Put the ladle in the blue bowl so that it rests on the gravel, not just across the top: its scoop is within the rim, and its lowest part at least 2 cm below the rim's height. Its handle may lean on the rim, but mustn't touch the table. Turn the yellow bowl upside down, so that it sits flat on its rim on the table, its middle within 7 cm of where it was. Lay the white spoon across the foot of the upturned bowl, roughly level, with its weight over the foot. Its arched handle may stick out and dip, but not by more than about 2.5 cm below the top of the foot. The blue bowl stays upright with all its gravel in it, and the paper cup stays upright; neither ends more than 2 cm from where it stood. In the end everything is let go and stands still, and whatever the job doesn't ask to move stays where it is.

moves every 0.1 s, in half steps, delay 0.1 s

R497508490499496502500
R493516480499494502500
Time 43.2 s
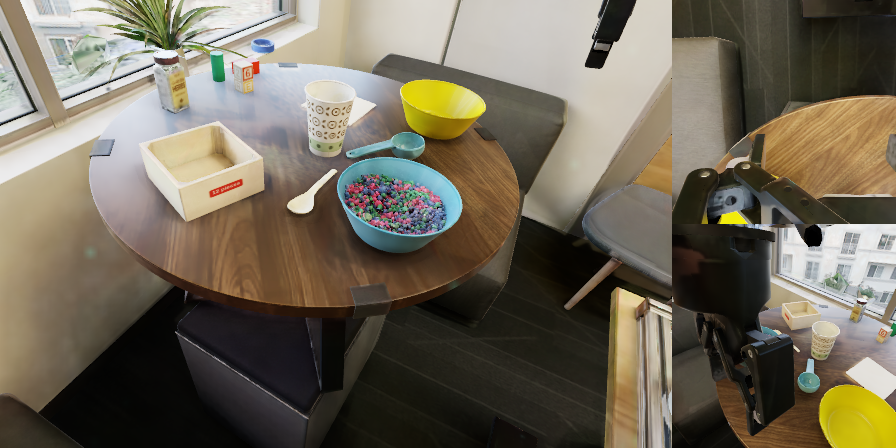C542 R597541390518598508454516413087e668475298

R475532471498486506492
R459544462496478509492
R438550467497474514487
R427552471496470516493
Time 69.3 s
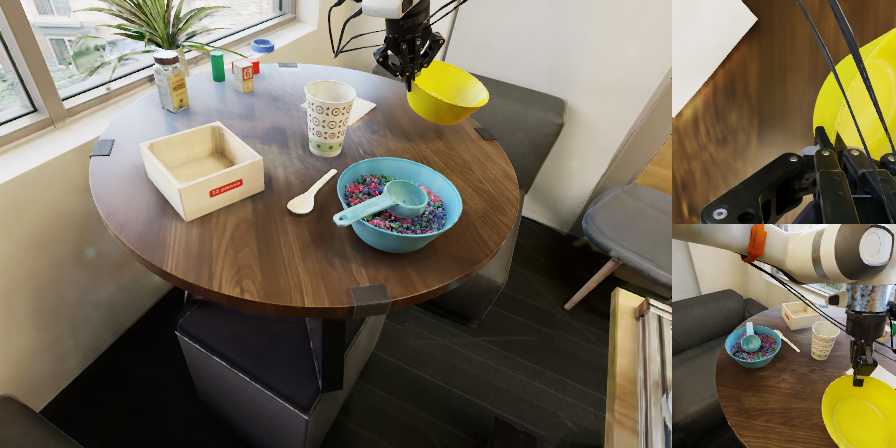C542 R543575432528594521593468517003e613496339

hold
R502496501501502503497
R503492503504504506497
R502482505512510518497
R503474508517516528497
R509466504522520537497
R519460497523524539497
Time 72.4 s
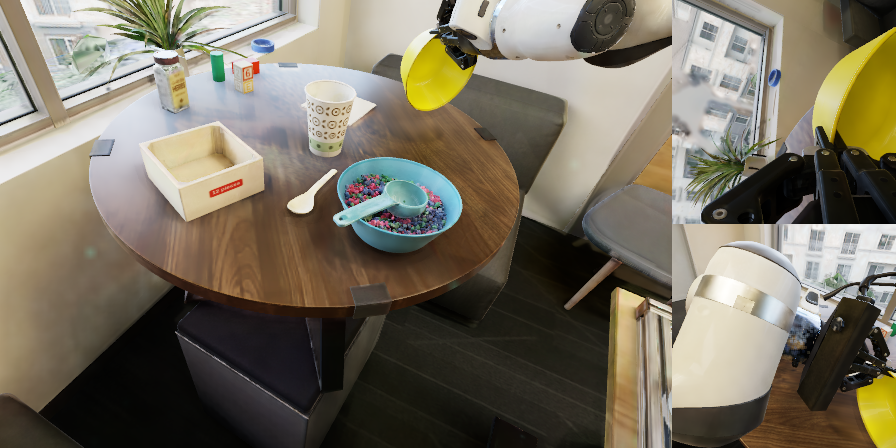C542 R551551441474528592543589485003e643477319

R525516465526518544497
R523522464526516544497
R519526467526514543497
R514532469525514540497
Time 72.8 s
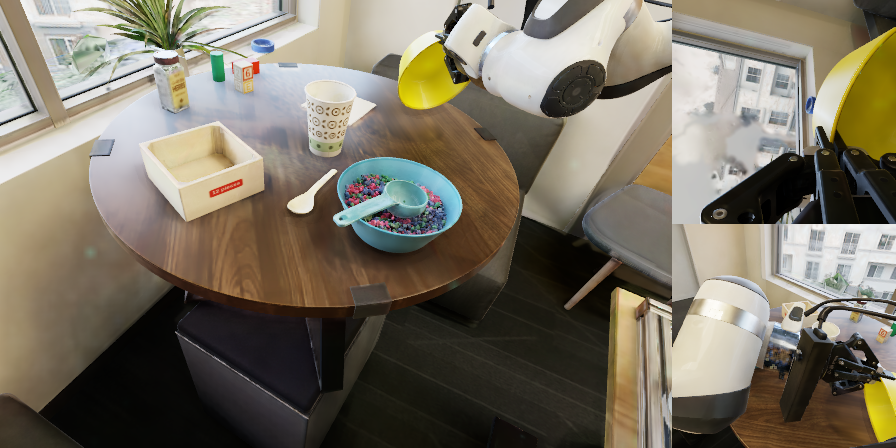C542 R554552439481510598520598494003e640477318

R508536473522512537497
R503530475517506528497
R502526477512504520497
R507522477508502514497
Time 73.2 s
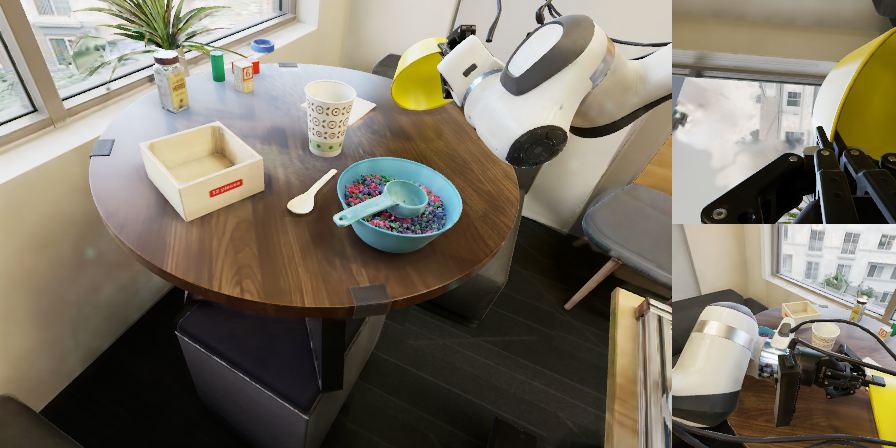C542 R555556438487497599505600503003e635479320

R510520476504502512497
R510518474503502510497
R510518474
R509518471499500504497
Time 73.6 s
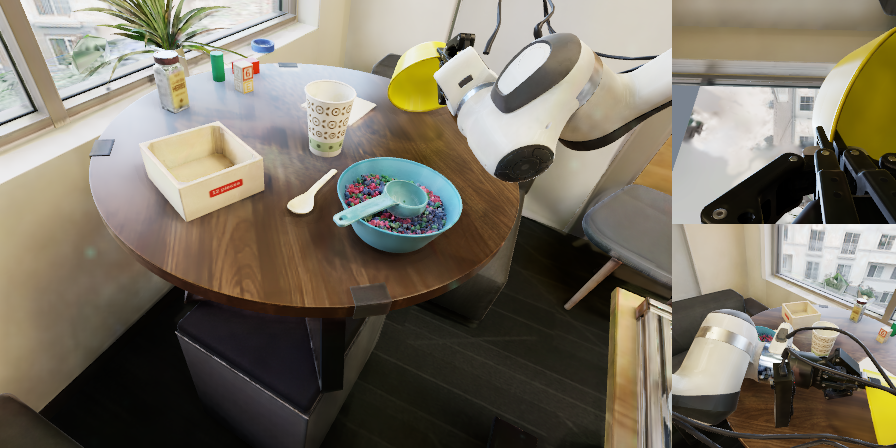C542 R555557437489494599501600506003e633480321

R510516474
R510514476
R511514478
R511514478
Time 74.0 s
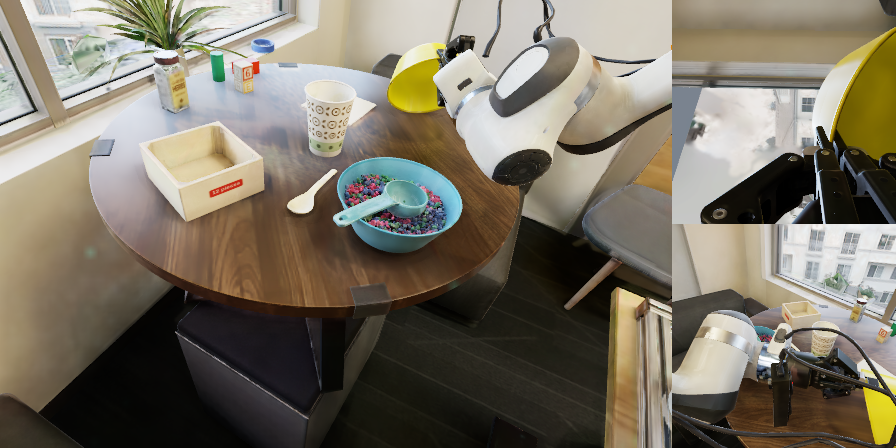C542 R555558436489494599500600506003e632480321

R511514478
R510514480
R509514482
R509512488
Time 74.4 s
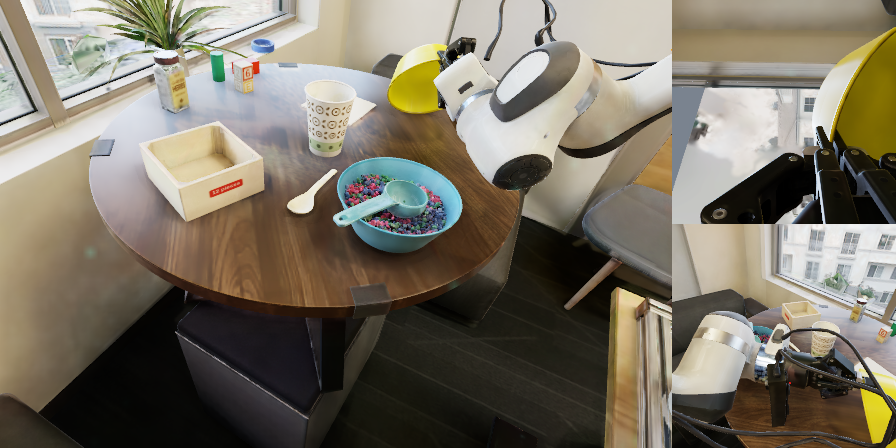C542 R555558434489493599500600507003e632479320

R507512492
R505512498
R504512501
R501512503
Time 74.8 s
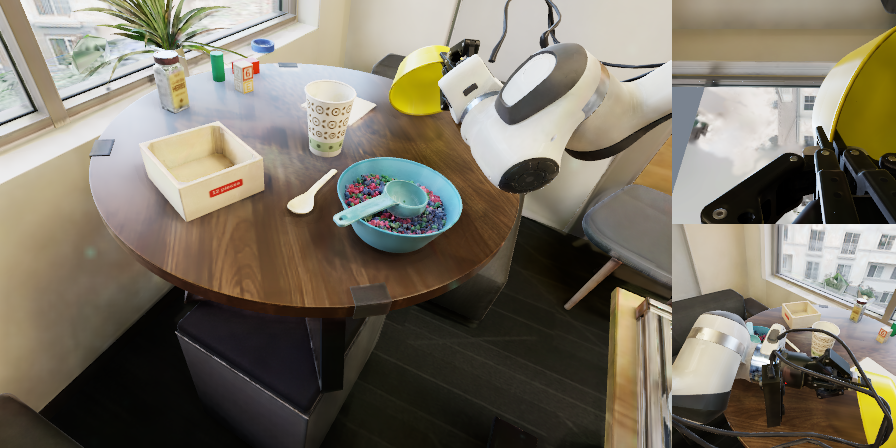C542 R556558433489494599499600506003e633479319

R501512503
R501512503
R500512504
R500512504
R500512504
R500512504
R500512504
R502512501
R501512496494500498497
R503512486491500496514
R504510478488500497507
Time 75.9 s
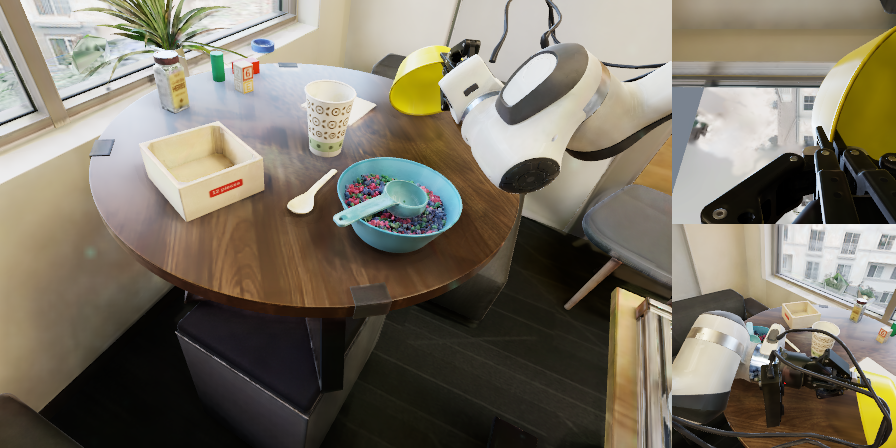C542 R556558433489495599499600505004e634479319

R504512467483498495521
R501486464483498493511
R499482463477498493531
R499476463473500492521
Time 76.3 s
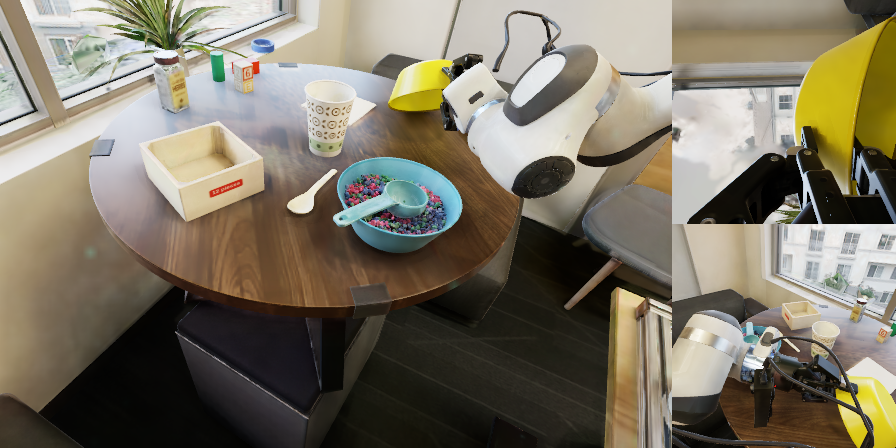C542 R557567427489510599500599490025e637478317

R500480468469498492539
R500488472467498491530
R500498483469498490536
R503508493472498489526
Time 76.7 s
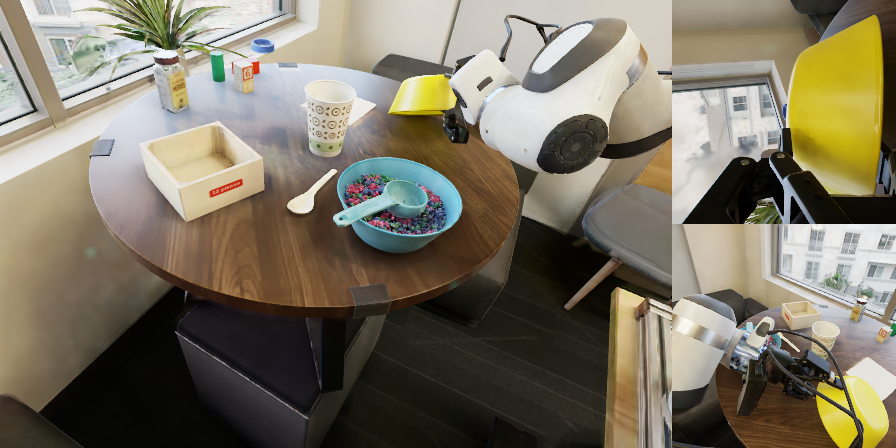C542 R557571420489532594501595468062e642476315

R503514503476498490524
R502516512478498489514
R500514517482498491506
R498512521487498490500
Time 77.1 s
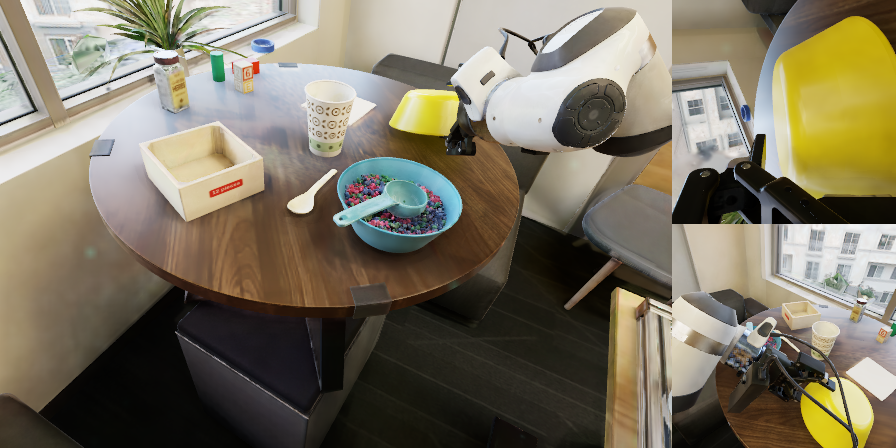C542 R558579416489547587503588453087e644476314

R496512522490498492500
R494516521491498490500
R493514517495498490500
R495510513497498490500
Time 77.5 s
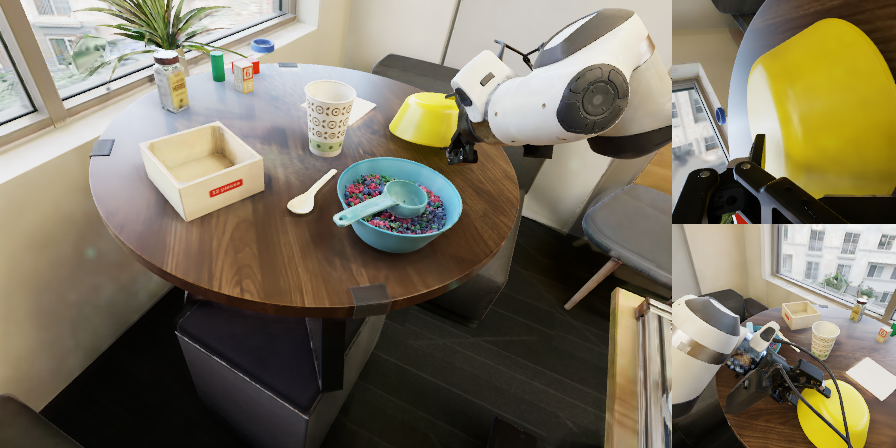C542 R559584414489555583503584445087e643476315

R497500503501496492500
R498492495504496491500
R499474487505498493500
R500458478507500494500
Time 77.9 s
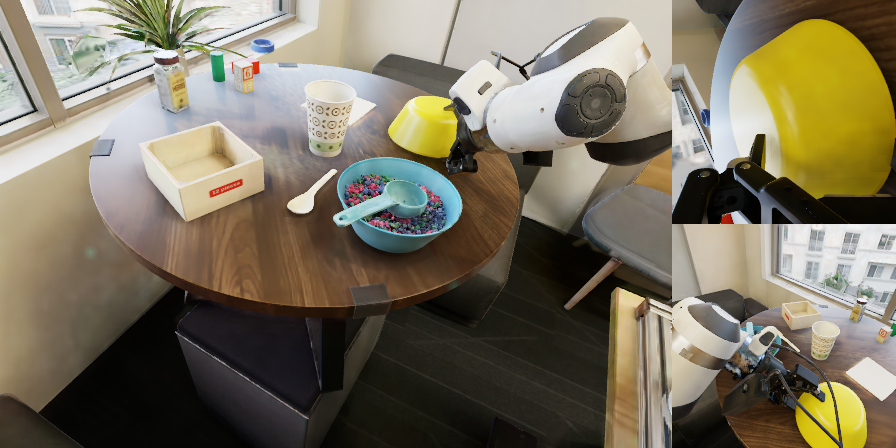C542 R559587411490558581504581442087e643476315

R502438477503508497500
R506422479501514498500
R507410488497524501500
R505408493493532502500
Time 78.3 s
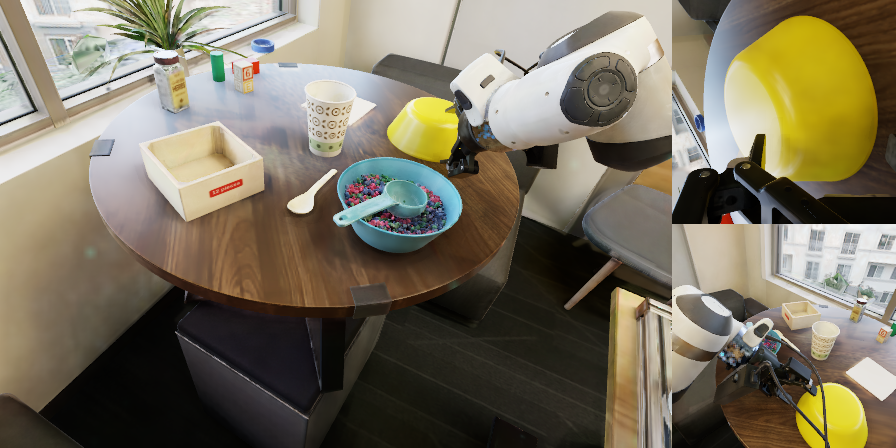C542 R558583405493562578497578437087e646475312

R495420496490538503500
R482432497488540504500
R465450497486540503500
R451466498483542504500
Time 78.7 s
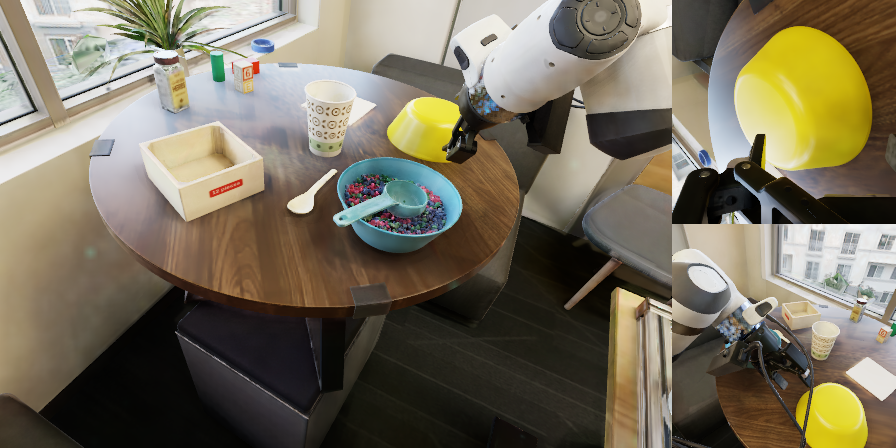C542 R557576401504571571477569432087e648475310

R442480499481542503500
R435490502481542503500
R433494502480542503500
R431496501480544503500
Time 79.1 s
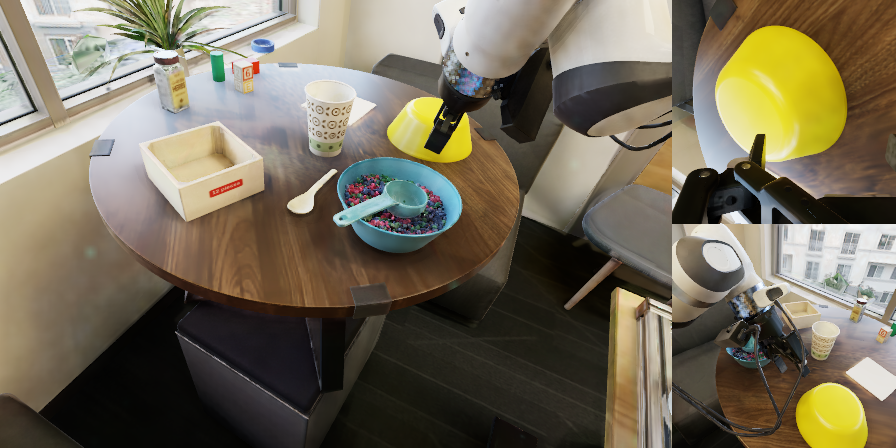C542 R550575397512580559457557430087e642476312

R430496498480546503500
R428496497481546505500
R429496496481546505493
R429496494479546505493
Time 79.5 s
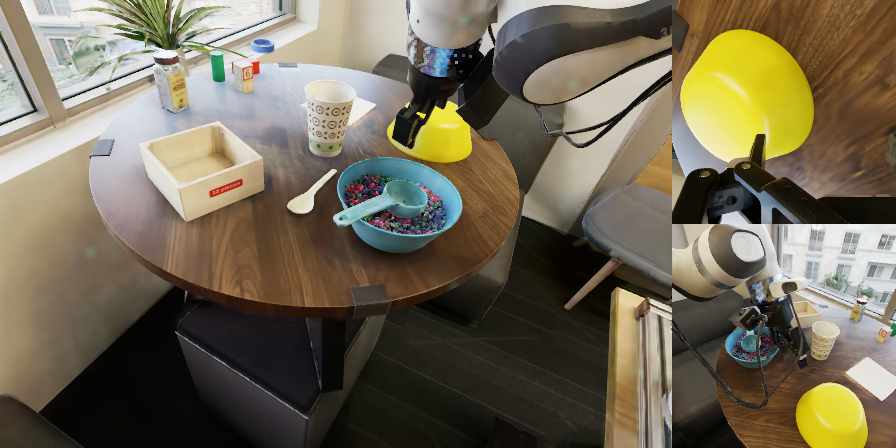C542 R541576394517588544438544435086e632479316

R431498490478548506488
R431498490476548506493
R432498488476546506486
R432498488476546506491
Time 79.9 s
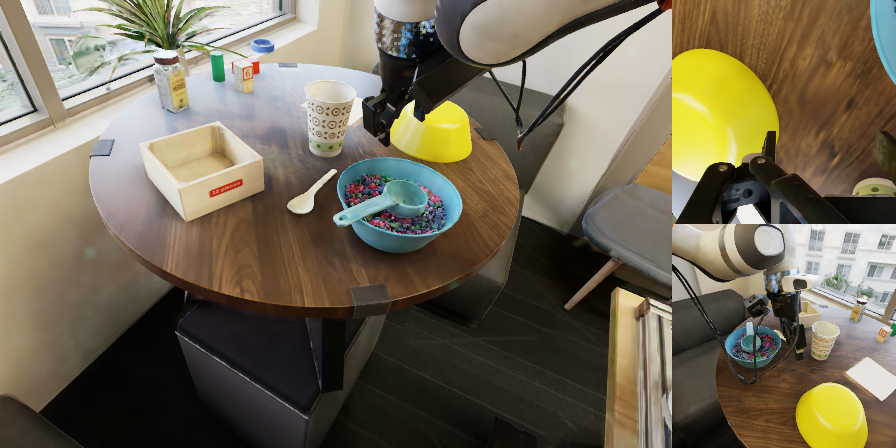C542 R532577390518594528421531447071e624483319

R433500489476546508484
R435500490474546507491
R437500490474546507485
R437500490472546506492
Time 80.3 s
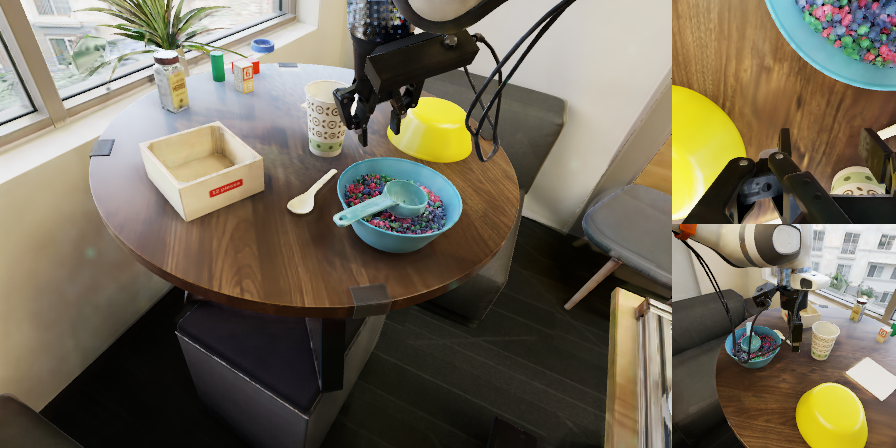C542 R523578386515598511409518464053e617487323

R436500488471544508488
R437502486471544508495
R455500493480530503500
R460500493482528502500
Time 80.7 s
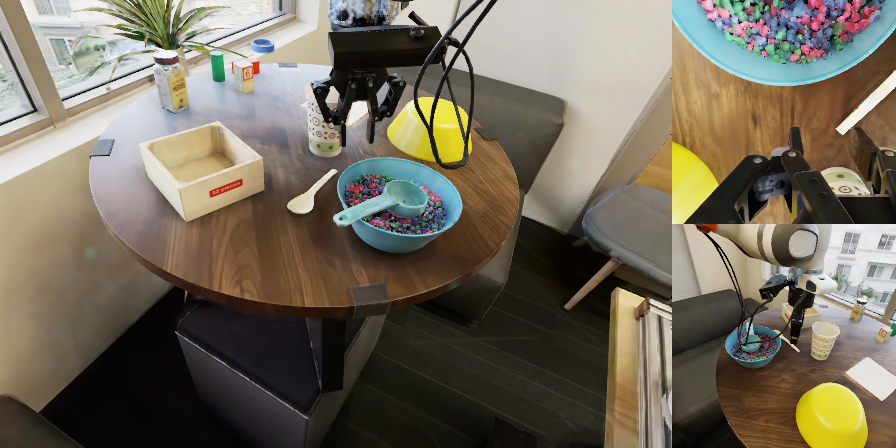C542 R514579383508600496402507483041e612491326

R465498491482526502500
R466496489481526503500
R477496493485518500500
R483496495486514499495
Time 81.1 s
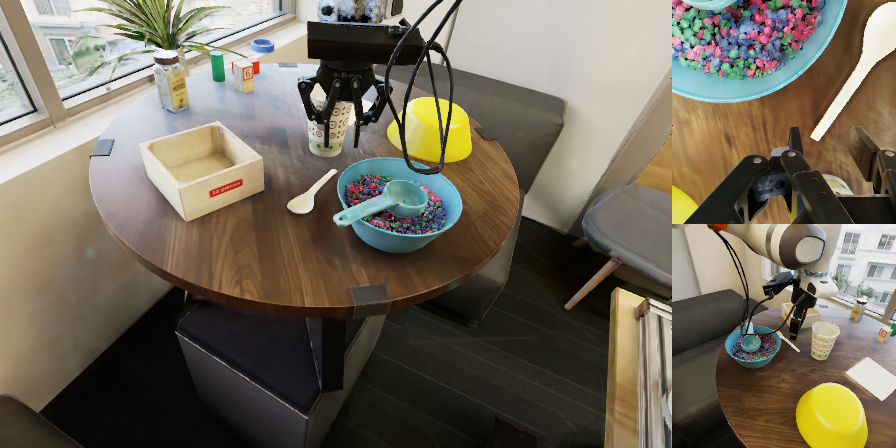C542 R509580381502599488400501496041e610494328

R483496495488512497495
R483496493488512497500
R483496493487512499500
R489496496488510497500
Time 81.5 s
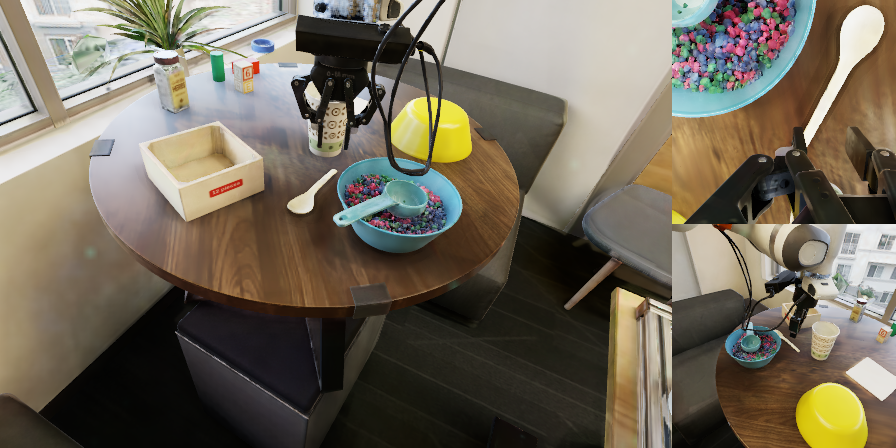C542 R506580380499599484400499503036e609495330

R488496497488510497500
R488498497488510497500
R490498498491506496500
R496498499493502495500
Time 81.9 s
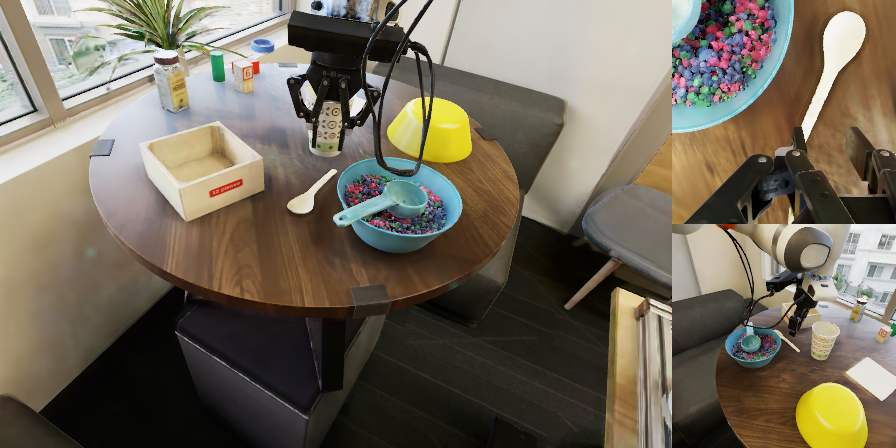C542 R504580379496598481400498509036e608496330

R498496499495500496500
R500494500495498496500
R502494501495498496500
R501494503495498496500
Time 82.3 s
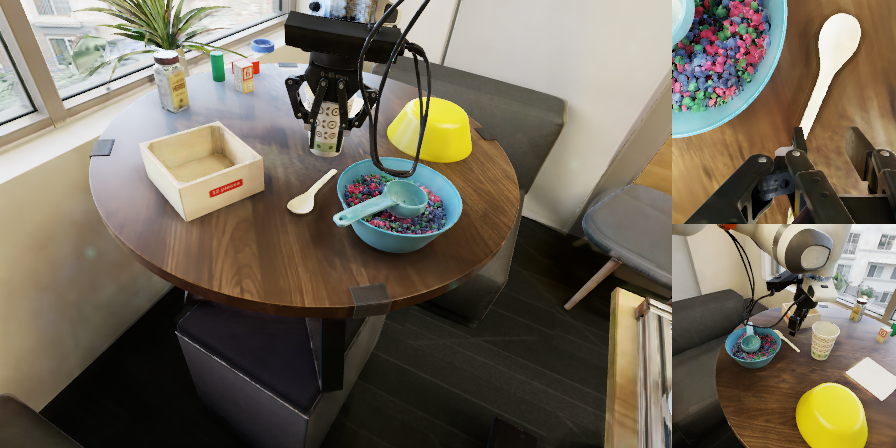C542 R503580379496598480400498509036e608496331

R503496503495498496500
R501498503
R501500503
hold
